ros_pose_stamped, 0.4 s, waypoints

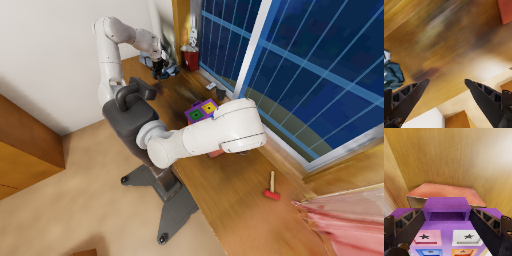R 348 -291 157, 19 23 -95, -96 26 -12, 76. L 401 422 234, 0 1 -100, -70 -71 0, 82. Camera -110 -435 913, 41 40 -82, 70 -71 0
right_pose: {position: {x: 0.3484, y: -0.2908, z: 0.1566}, orientation: {x: -0.606, y: 0.781, z: 0.035, w: 0.146}}
right_gripper: {position: 0.0760}
left_pose: {position: {x: 0.4015, y: 0.4222, z: 0.2336}, orientation: {x: -0.924, y: 0.381, z: 0.002, w: 0.003}}
left_gripper: {position: 0.0818}

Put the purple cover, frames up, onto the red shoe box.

right_pose: {position: {x: 0.3479, y: -0.2991, z: 0.1364}, orientation: {x: -0.602, y: 0.786, z: 0.026, w: 0.137}}
right_gripper: {position: 0.0356}
left_pose: {position: {x: 0.4017, y: 0.4226, z: 0.2338}, orientation: {x: -0.925, y: 0.381, z: 0.003, w: 0.003}}
left_gripper: {position: 0.0824}
